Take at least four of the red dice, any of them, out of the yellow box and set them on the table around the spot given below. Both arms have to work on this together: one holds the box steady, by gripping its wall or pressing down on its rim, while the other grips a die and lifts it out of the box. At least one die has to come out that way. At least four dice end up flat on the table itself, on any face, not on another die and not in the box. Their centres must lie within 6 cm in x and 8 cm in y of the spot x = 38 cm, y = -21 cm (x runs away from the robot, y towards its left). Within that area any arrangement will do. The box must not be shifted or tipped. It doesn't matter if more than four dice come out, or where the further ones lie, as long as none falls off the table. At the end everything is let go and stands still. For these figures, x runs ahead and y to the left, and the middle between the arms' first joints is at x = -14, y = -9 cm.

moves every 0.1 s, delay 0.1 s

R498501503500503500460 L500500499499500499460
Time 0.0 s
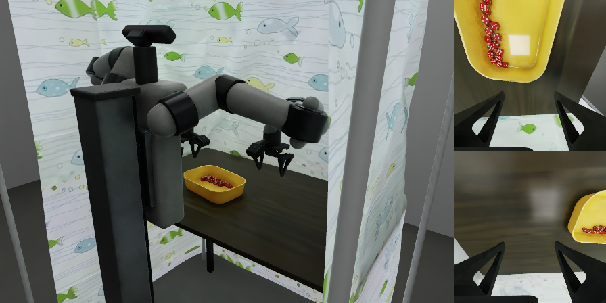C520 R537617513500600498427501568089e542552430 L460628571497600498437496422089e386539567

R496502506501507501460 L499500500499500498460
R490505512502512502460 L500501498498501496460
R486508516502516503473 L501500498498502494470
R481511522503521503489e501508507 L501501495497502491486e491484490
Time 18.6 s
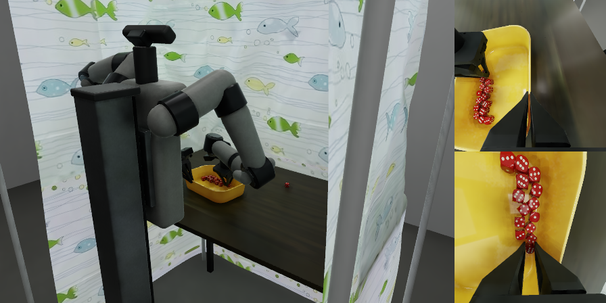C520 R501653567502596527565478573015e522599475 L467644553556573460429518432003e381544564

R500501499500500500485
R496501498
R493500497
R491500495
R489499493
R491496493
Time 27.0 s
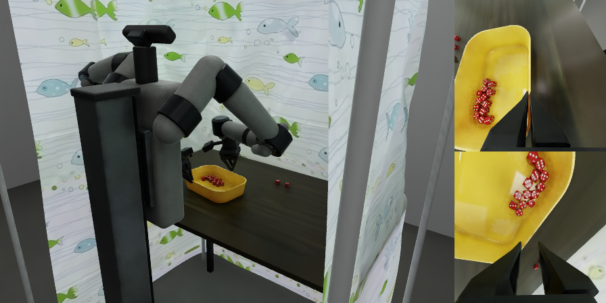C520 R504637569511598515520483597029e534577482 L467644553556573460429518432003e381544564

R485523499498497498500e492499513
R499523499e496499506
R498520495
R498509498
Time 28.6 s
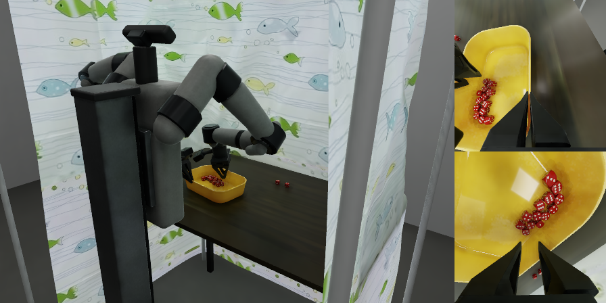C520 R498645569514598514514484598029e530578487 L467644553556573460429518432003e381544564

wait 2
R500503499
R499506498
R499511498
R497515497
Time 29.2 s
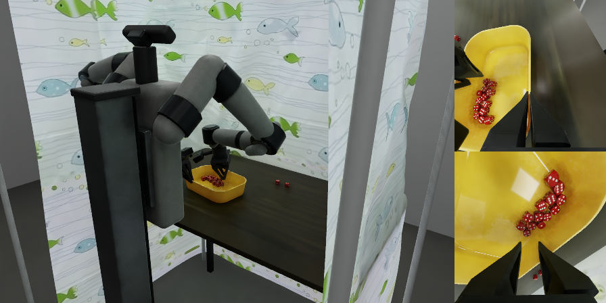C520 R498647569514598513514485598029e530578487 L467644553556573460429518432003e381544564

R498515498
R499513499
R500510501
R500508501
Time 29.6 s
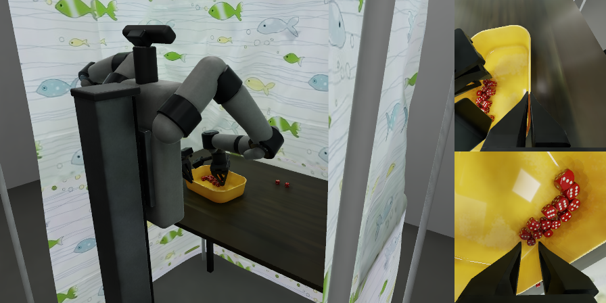C520 R497652568513598512515486598029e529581487 L467644553556573460429518432003e381544564

R500504501
hold
R501499502501500499470
R501499502501500499470
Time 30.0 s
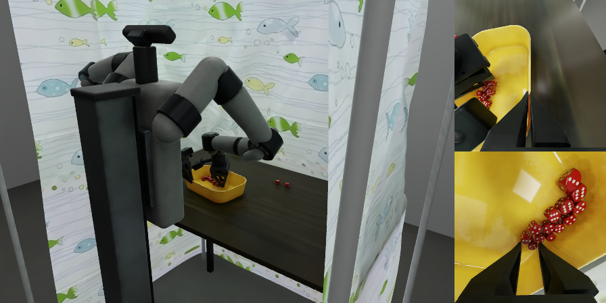C520 R497654568513598512515486598022e528582487 L467644553556573460429518432003e381544564

R501500501500500500484
R501500500500500500486
R501501500500500500486
R501500500500500500486
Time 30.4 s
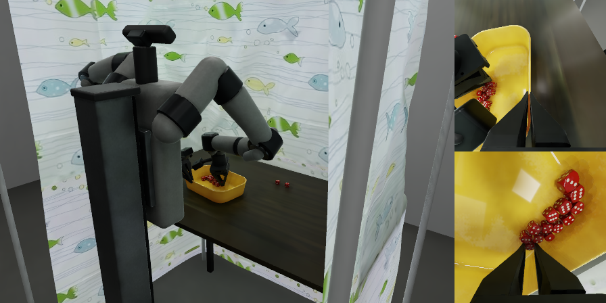C520 R497654568513598513514485598015e528582487 L467644553556573460429518432003e381544564

R502497499
R502494497
R502490497
R503488497
R504489497
R503490497
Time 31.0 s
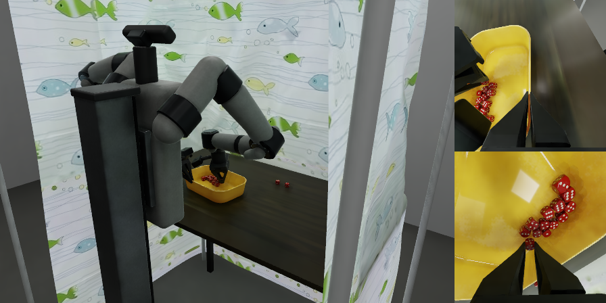C520 R496650568513598514513484598015e529580486 L467644553556573460429518432003e381544564

R502493496e504489503
R502495497e503490503
R503497499
R503498500
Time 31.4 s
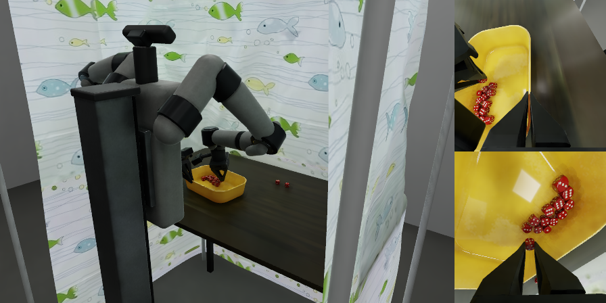C520 R496648567513598513513486598015e530578487 L467644553556573460429518432003e381544564

R502498500
R502499500
R502499500
R502499500
R502499500
R502499500
R502499500
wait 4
R500493500
R500487500
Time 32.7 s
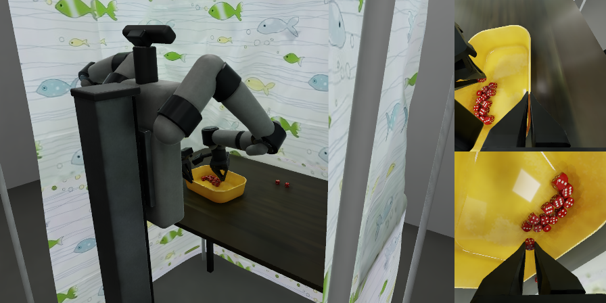C520 R497647567513598513514485598014e531577487 L467644553556573460429518432003e381544564

R506474499
R513465496
R532472497
R548488494
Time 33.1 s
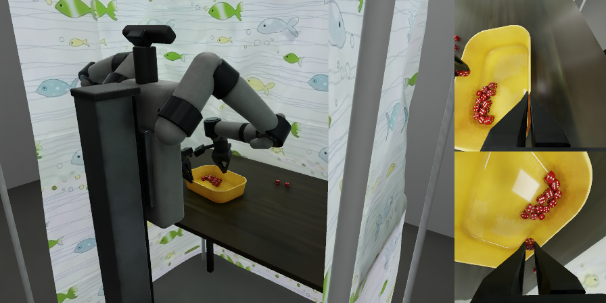C520 R500637567512598514513484598014e534571484 L467644552556573460429518432003e381544564

R559502488e517484470
R557505487e514486472
R555502491
R557500493
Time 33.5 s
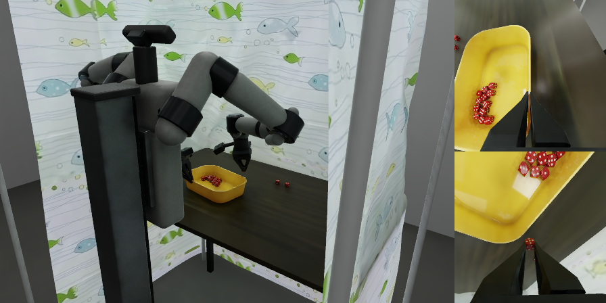C520 R521635564512598513513485598014e540565474 L467644552556573460429518432003e381544564

R556504489
R555503489
R552509489
R549515490
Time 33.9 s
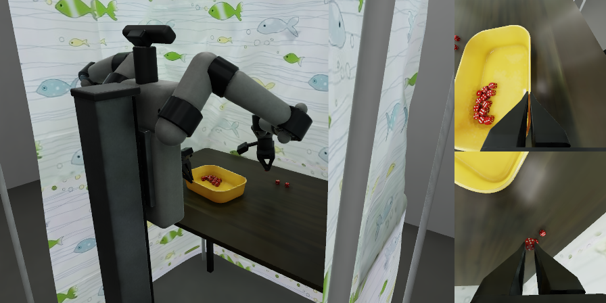C520 R544634561514598514513484598014e543562467 L467644552556573460429518432003e381544564

R533530491
R518541494
R504541496
R496532500
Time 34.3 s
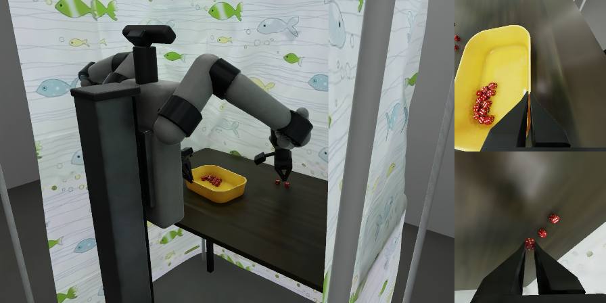C520 R557646557514598512515485598014e543565465 L467644552556573460429518432003e381544564

R496520502
R498515502
R499509501
R498505500
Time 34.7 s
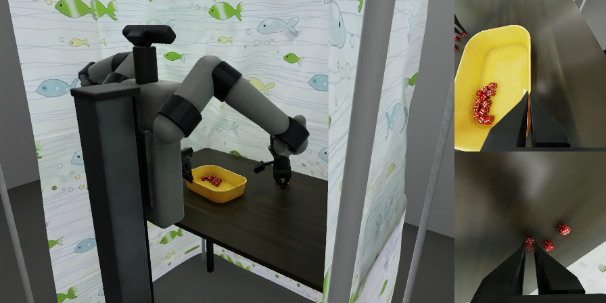C520 R557653558513598513515485598014e542569467 L467644552556573460429518432003e381544564

R499502501
R500502501e499506499
Re499506499
R498503498
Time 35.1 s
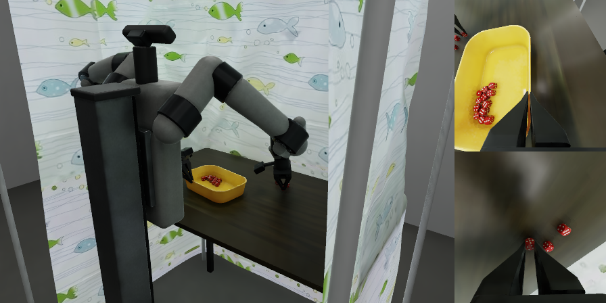C520 R557653558514598514515484598014e542570467 L467644552556573460429518432003e381544564

R496503498
R498503498
R498503497
R498503497
R499503497
R498503498
R498503498
R498503497
R498503497
R499503497
R498503498
R498503498
R498503497
R499503497
R499503497
R498503497
R498503497
R498503498
R498503498
R498503497498499500514
R498503497498499500514
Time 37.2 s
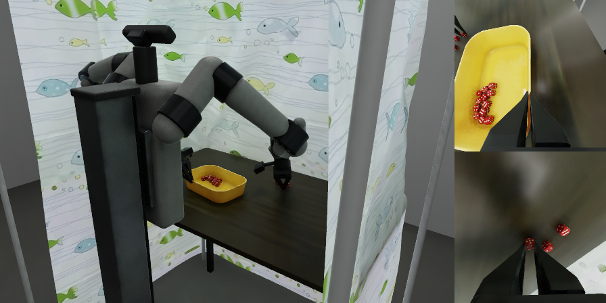C520 R557653558514598514515484598014e542571467 L467644552556573460429518432003e381544564

R499503498499499500512
R499503498
R498503498
R498503498
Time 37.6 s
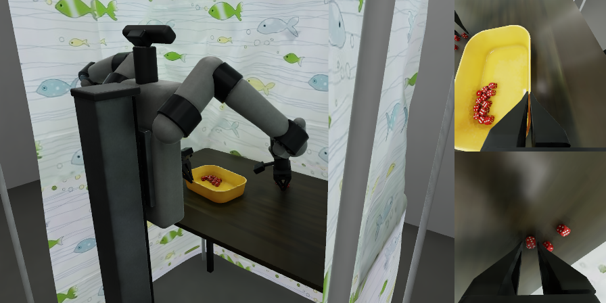C520 R557654558513598514515484598026e542570467 L467644552556573460429518432003e381544564

R498502498
R498496499
R498490499
R498476497
R498462498498501500500
R484460501499507500500
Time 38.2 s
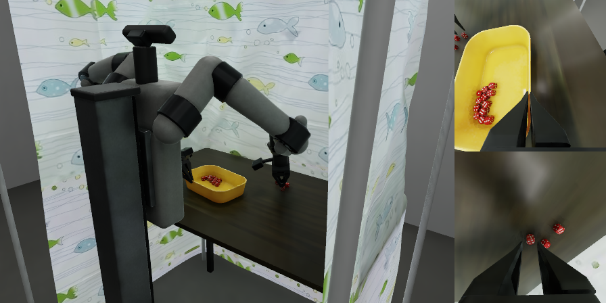C520 R555647558512598514514484598026e542568466 L467644552556573460429518432003e381544564

R469467502500512501500
R451486502499514503500
R444499503499515504500
R439502506500515505500
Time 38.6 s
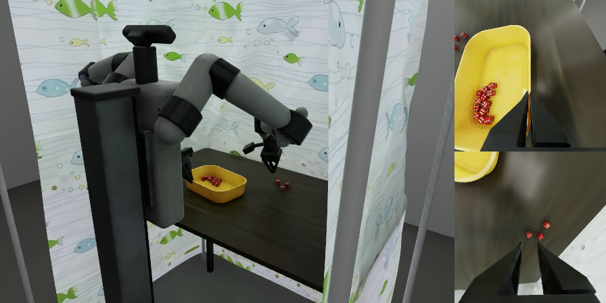C520 R543636559514598512533484593026e543565467 L467644552556573460429518432003e381544564

R440500508501516504500
R441501507500516504500
R439500507500515504500
R440498510501516504500
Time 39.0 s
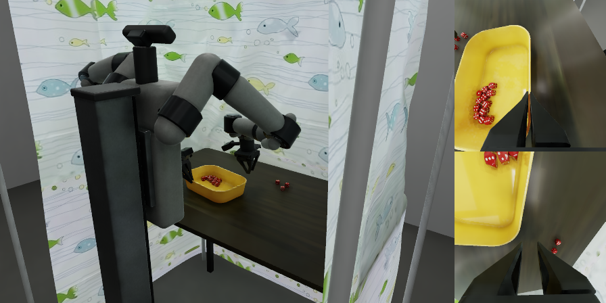C520 R520637561511599509557486581026e537571479 L467644552556573460429518432003e381544564

R442498510502516504500
R445500511501510507500
R465502506500509501500
R466505502500515498500e483478537
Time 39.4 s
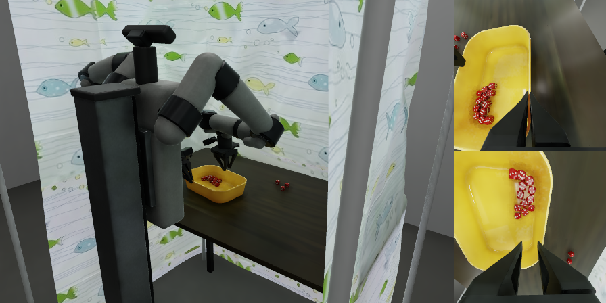C520 R499637565504600509570491571026e529574493 L467644552556573460429518432003e381544564

R476510501501515496500e483486530
R472513504502512498500e481497526
R474515503501508499500e483499520
R484515504501506500500e488500513
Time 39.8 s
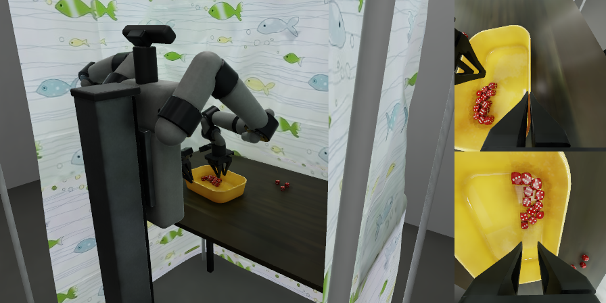C520 R494644564508599507577490563026e526572499 L467644552556573460429518432003e381544564

R494508504
R498502503
R499501502
R499501502
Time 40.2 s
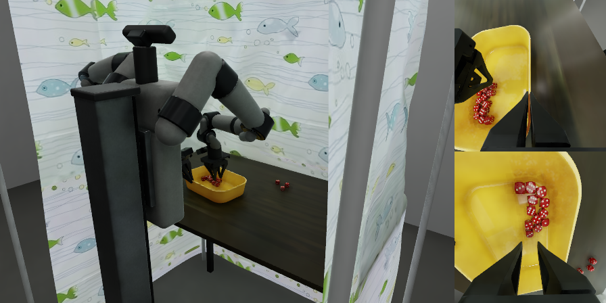C520 R491646565508599507579489560026e524572502 L467644552556573460429518432003e381544564

R499501502
R499501501
R499501502
R499501502
R499501501
R498501501
R498501501
R499501501
R499501501
R498501502
R498501502
R498501501
R498501501
R499501501
R499501501
R499501501
R498501502
R498501502
R499501501
R498501501
R498501501
R499504501
R500506501
R499511501
R500513502
R498514501e498495503
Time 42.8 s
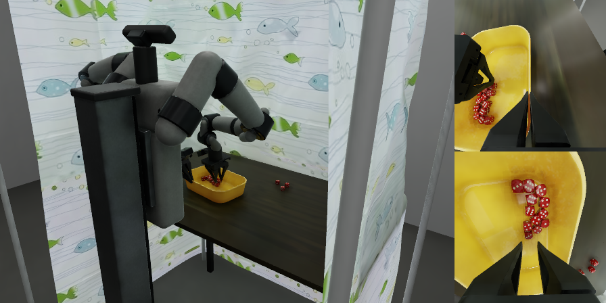C520 R492649565509599507580488559026e523572502 L467644552556573460429518432003e381544564

R497512501e497495504
R498508502
R498506504
R498505502
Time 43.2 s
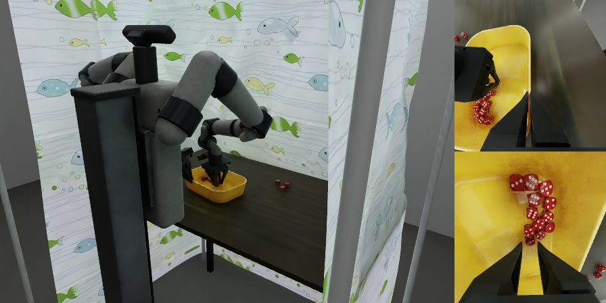C520 R492653565508599507580489559026e523571503 L467644552556573460429518432003e381544564

R498503502
R498501502501499501473
R498501501501499501473
R498501501500499500486
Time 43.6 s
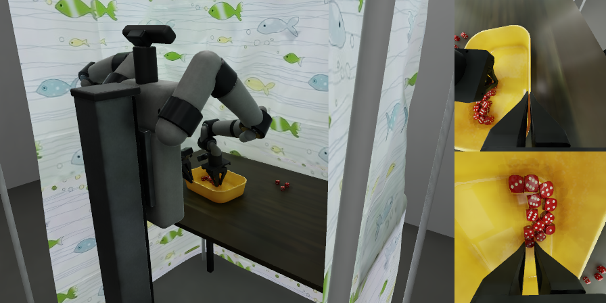C520 R492654565508599508580489560015e522571503 L467644552556573460429518432003e381544564

R498501501500500500486
R499501501500500500486
R498498499
R499495498
R500491498
R501489498
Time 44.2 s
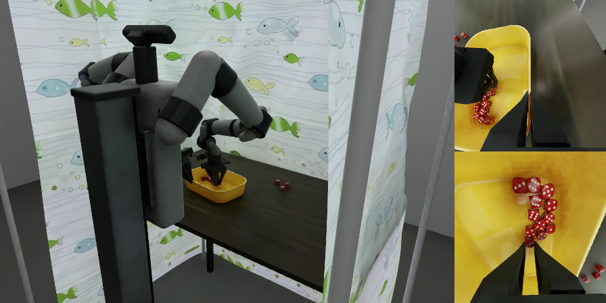C520 R491652565508599508579489560015e523570503 L467644552556573460429518432003e381544564

R502490499e504488500
R501490501e503486502
R501493502
R500496501
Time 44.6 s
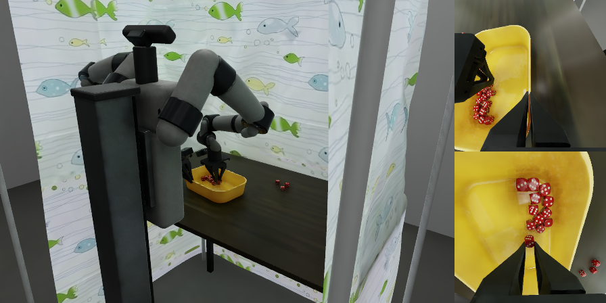C520 R491648564508599507579489560015e524568503 L467644552556573460429518432003e381544564

hold
hold
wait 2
R500493501
R500485501
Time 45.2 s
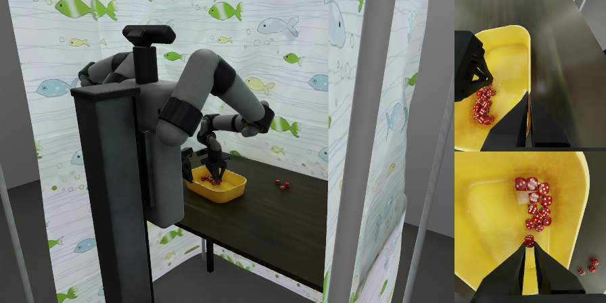C520 R491647564508599507579489560015e524566502 L467644552556573460429518432003e381544564

R510472502
R519463501e512459496
R539474500e515450490
R554489502
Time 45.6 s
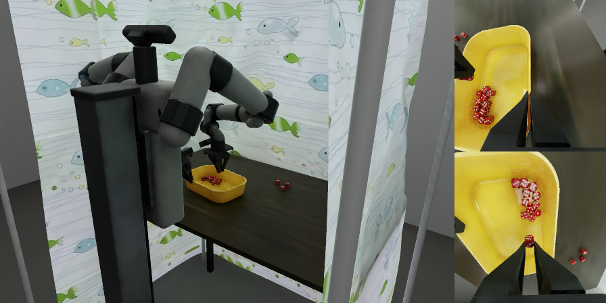C520 R496636565508599508579489560014e528558501 L467644552556573460429518432003e381544564

R563500500
R564501499
R562499501
R561498501
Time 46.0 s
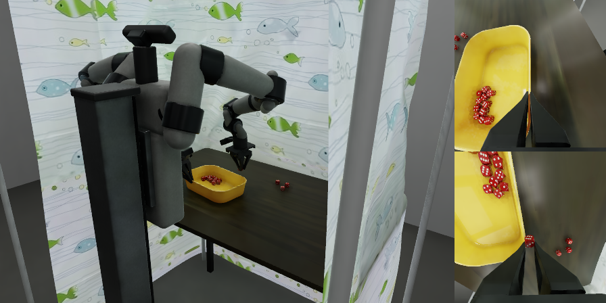C520 R519636564507599508579490560014e532544495 L467644552556573460429518432003e381544564

R559503499
R558506499
R542524499
R528538498
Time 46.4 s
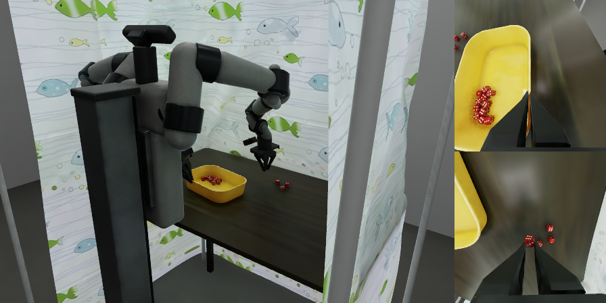C520 R542637565509599509579487560014e533541492 L467644552556573460429518432003e381544564

R507544496
R494539497498498503490
R493526501
R497518501e500517501
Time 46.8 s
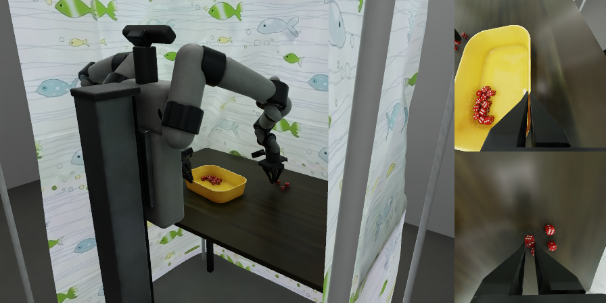C520 R548651564508599508580489559014e533549493 L467644552556573460429518432003e381544564

R498510500e501511499
R497507497
R498504497
R498503497
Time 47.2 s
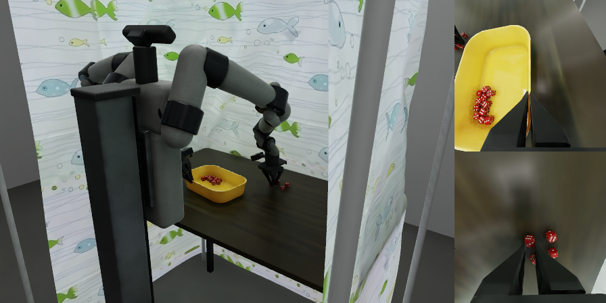C520 R548653565509599509579488560014e533552494 L467644552556573460429518432003e381544564

R498503497
R499503497
R498503497
R498503497
R498503497
R498503497
R498503497
R498503497
R499502498
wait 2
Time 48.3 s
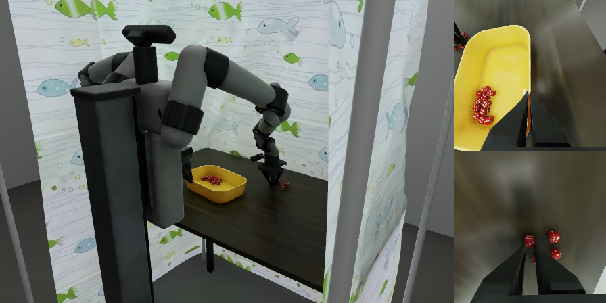C520 R547654565508599508579489560014e533553494 L467644552556573460429518432003e381544564

hold
R500500500500500500515 L500500500500500500524
R500500500500500500515 L500500500500500500524
R500500500500500500513 L501499503501500500514
L503498505
L502498503
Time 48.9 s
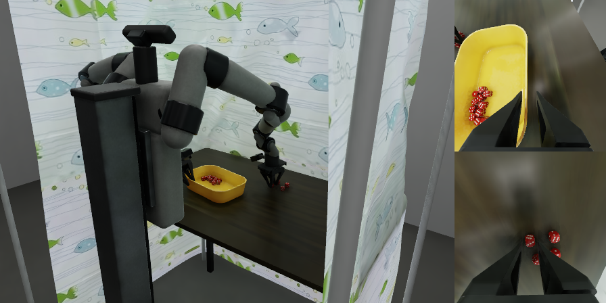C520 R547654565508599508579489560027e533553494 L466645551555573459428516432025e381544564

L502498503
L502498504
R500495500 L501494504
R500490500 L499490505
R502476499500500500533 L497480507
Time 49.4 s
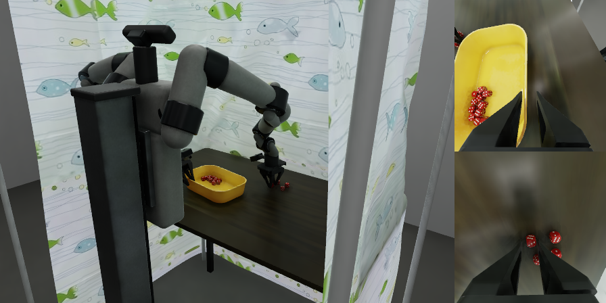C520 R546654564508599508579489561027e533552493 L466644551554573459428516433025e380543563

R505462499501501500533 L494472509
R510456497501501499519 L493467510
R511458494 L492467510
R510471493 L494476508
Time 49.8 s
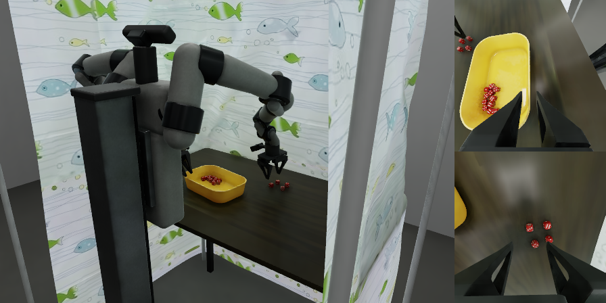C520 R547641563507599508579490561059e535544490 L464635554554573459428516433025e377536560

R507480496 L497484506
R503491498 L500491502
R500497499 L502493501
L502495501
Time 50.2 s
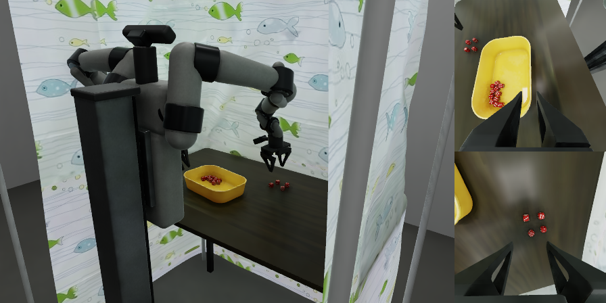C520 R550634562508599508579489560059e535538487 L462630555554574460428516432025e375532557

L502495501
L502496501
L502496501
L502497501
L502497501
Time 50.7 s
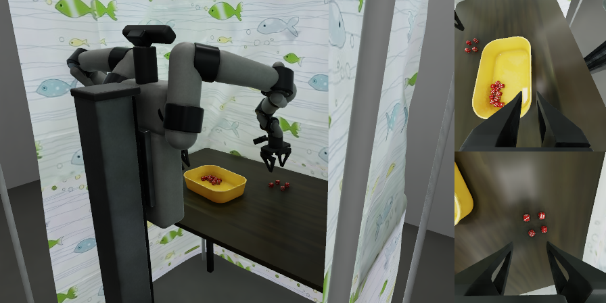C520 R549634561508599508579489560059e535538487 L462630555554574460428516433025e375532557

L502497501
L502498501
hold
hold
hold
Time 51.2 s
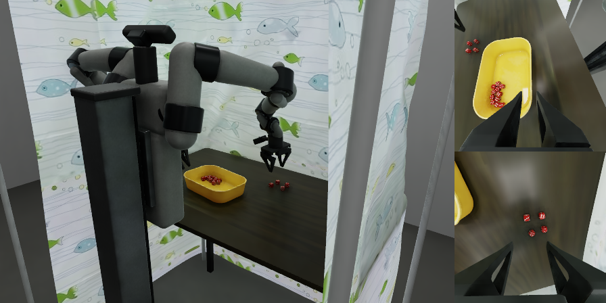C520 R549634561508599508579489560059e535538487 L462630555555573460428516433025e375532557

hold
hold
hold
hold
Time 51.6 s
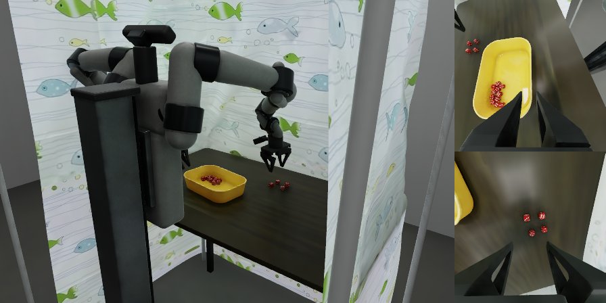C520 R549634561508599508579489560059e535538487 L462629555555573459428516433025e375532557

hold
hold
hold
hold
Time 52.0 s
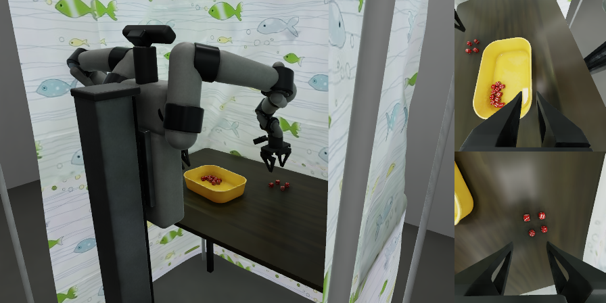C520 R549634561508599508579489560059e535538487 L462629555555573459428516433025e375532557

hold
hold
hold
hold
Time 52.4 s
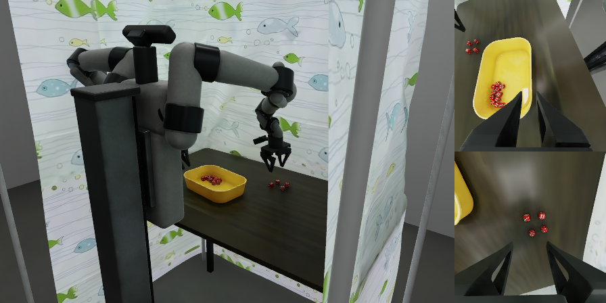C520 R549634561508599508579489560059e535538487 L462629555555573459428516433025e375532557

done
